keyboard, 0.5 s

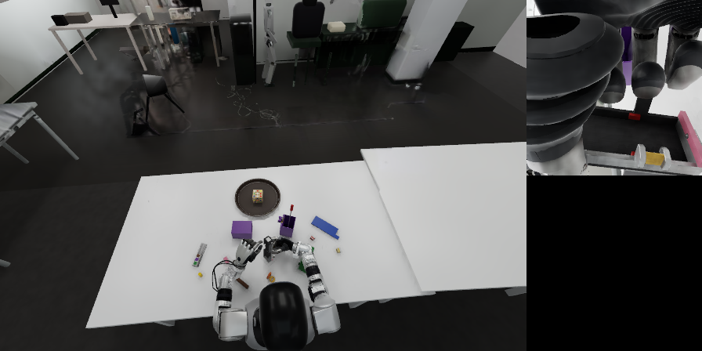R 14 975 368, -81 -16 -57, 59 -19 -78, 39, tips -8 -76 133, -9 -128 132, 4 -79 86, 19 -84 84, 33 -87 74. L -26 894 360, 80 17 58, 2 -97 25, 22, tips -11 78 134, -13 113 133, -1 79 85, 14 83 83, 28 83 77. Camera 1062, -1 77 64, 100 2 0

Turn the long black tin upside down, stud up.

R> x39 L> d3 f1 w2 x1
